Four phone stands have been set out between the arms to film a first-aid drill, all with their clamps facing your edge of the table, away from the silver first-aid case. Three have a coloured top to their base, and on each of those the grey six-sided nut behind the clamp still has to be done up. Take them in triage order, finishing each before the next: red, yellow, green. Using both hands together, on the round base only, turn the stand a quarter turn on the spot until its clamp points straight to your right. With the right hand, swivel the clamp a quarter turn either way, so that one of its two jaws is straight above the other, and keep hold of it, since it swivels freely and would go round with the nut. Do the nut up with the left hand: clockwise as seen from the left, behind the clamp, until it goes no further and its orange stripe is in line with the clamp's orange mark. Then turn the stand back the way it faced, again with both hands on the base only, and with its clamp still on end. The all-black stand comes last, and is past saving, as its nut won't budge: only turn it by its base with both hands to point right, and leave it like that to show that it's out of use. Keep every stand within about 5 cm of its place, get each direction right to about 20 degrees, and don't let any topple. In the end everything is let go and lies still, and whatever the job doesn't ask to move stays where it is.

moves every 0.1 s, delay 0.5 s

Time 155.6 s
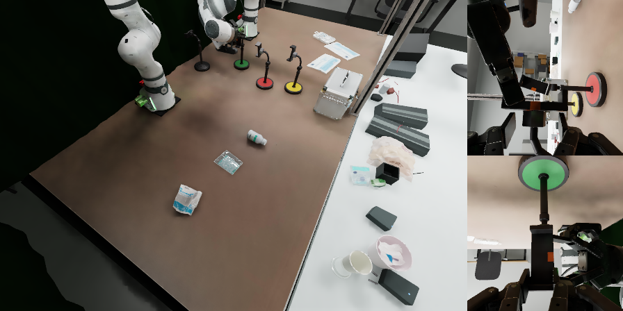C555 R507632563535543583408500538031e405522485 L510638566563509423490599504055e488535684

L500499501505500514500
L500501501511500526500
L502503502516500536500
L504505503519501543500
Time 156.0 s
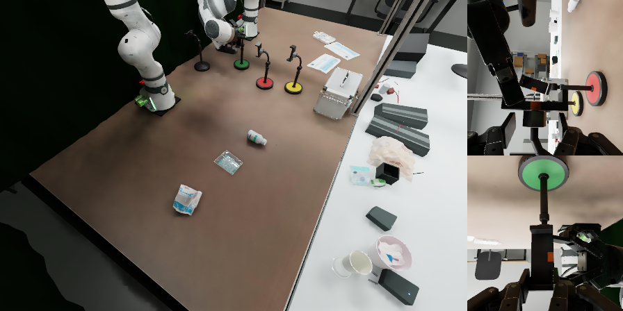C555 R507632563535543583408500538031e405522485 L510638566564509423491600504055e489535684

L504505505521502547500
L501506506521504549500
L498506508520504549500
L495505509519504549500e639516503
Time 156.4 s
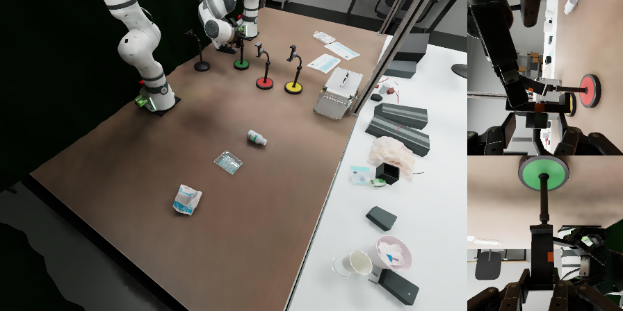C555 R507632563535543583408500538031e404522485 L508637566563519425479598507055e497531683

R500500502 L493506510518504548500e626527504
R500500502 L490507511519503548500
R500500502 L487508512519503548500
R500500502 L486507511518503548500
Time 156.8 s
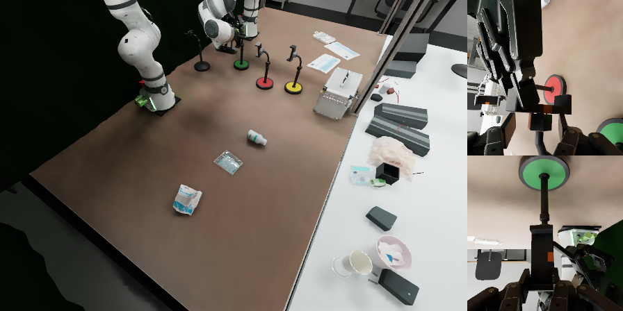C555 R507632562535543583408501538031e404522485 L510638564549556433441578522055e529523681

R500500502 L484505509517503548500
R500500502 L483504507517503548500
L483502505517503548500
L482501503517502549500
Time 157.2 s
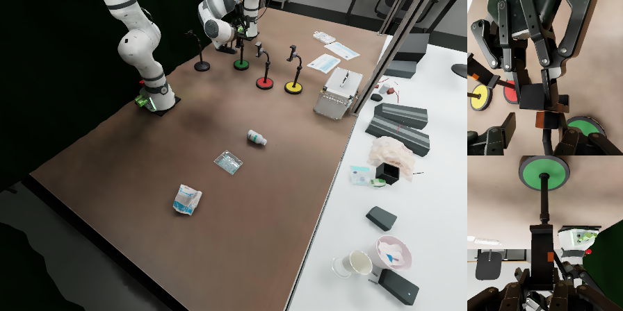C555 R507632562535543583408501538031e404522485 L512638565517582445414540532055e563528682

L482502503517502549500
L482503503516502544500
L482502502514502539500
L484502501511502531500
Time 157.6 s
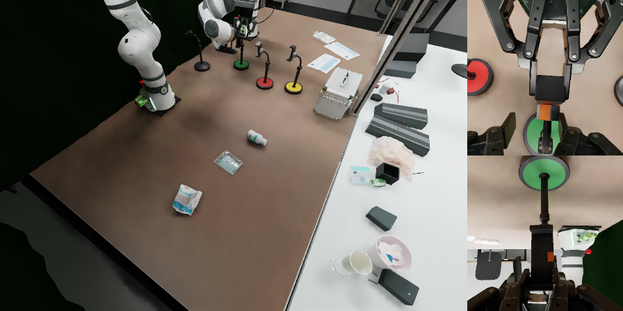C555 R507632562535543583408501538031e404522485 L512639567479589461407494535055e588544685

L486501500509502524500
L489503500507501514500
L492504499505501507500e502516492
L494506499504501502500
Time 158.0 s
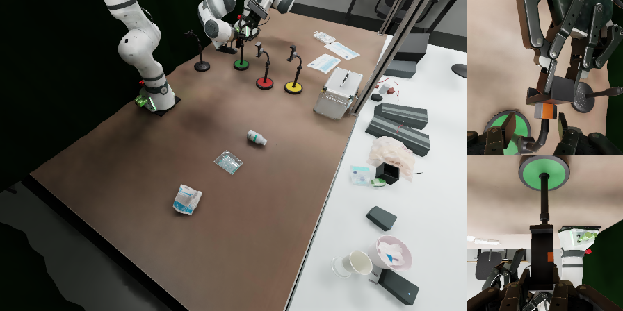C555 R507632562535543583408501538031e404522485 L511639567441577473420449531055e607568686

L496508499503500499500
L497510499503500498500
L497510499503500498500
L498510499503500498500
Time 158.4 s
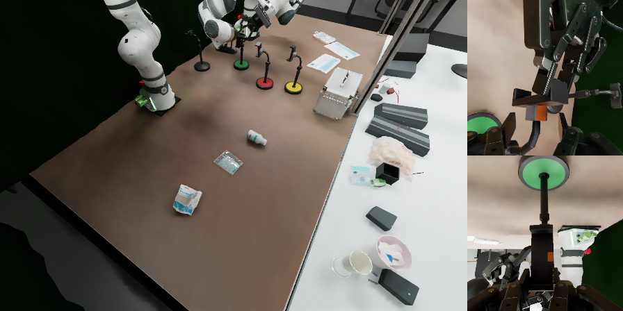C555 R507632562535543583408501538031e404522485 L509637568424561479435429528055e613587687

L499509498503500498500
L500507498502500498500
L502505499
L502503500
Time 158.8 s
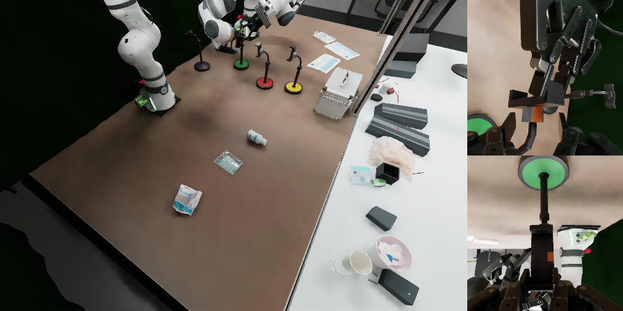C555 R507632563535543583408500538031e404522485 L508636568422560480437427528055e613589687

L502501501
hold
hold
hold
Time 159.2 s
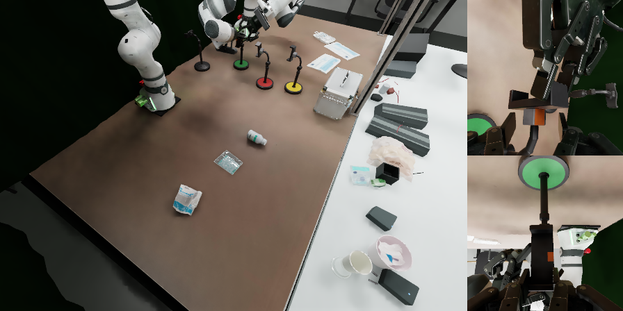C555 R507632563535543584408500538031e404522485 L507638567422560482437427527055e613589685

hold
L499498500
L499498500
L499498500
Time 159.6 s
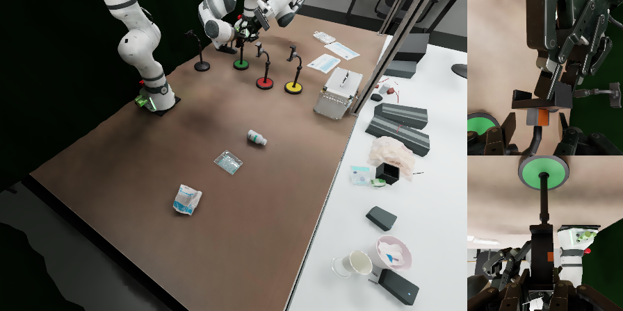C555 R507632563535543584408500538031e404522485 L508639567423562482436428527055e613587685

L499498501
L499498500
L499498501
L499498501
L499498501
L500498501
L500498500500499500460
L500499500500499500460
L500499500500499500460
L500500500499500500460
L501500500499500500468
L500500499499500500474
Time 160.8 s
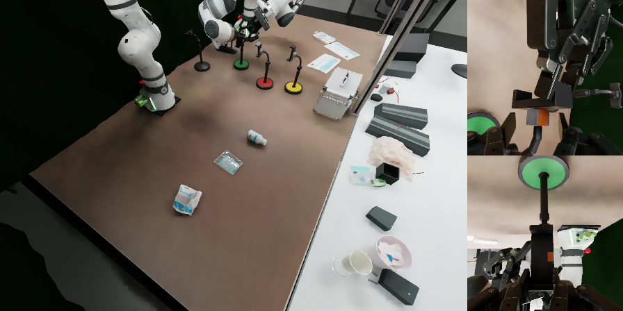C555 R507632563535543584408500538031e404522485 L508639567424562482436428526053e612587685

L500500499499500500474
L500500499499500500474
hold
hold
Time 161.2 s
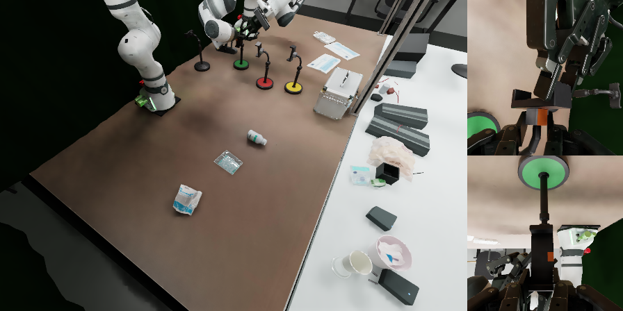C555 R507632563534543584408500538031e404522485 L507639568424562482436428526027e613587685

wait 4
L500500499497500496490
L500500499496500492490
L501500499493500484490
L501501499491500477490
L501501499490500472490
L501501499490500470490
L501501499490500469490
L501501499490499468490
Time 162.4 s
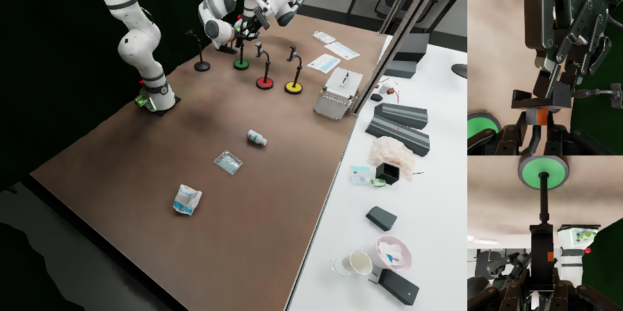C555 R507632563535543584408500538031e405522485 L508639568425563480434430527027e612585685

L501500499490499468490
L501500499490499468490
R500501498 L501500498489498469490
R501501497 L501500498489498469490
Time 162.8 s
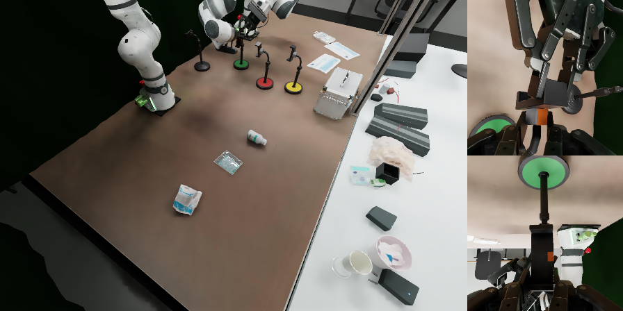C555 R507632563535543584408500538031e405522485 L508639567440575473421449534027e608573685

R501501497 L501500497489498469490
R501501497 L501499497489498470490e420436500
R501501497 L501499497488498470490e419443501
R501501497 L501499497488498471490
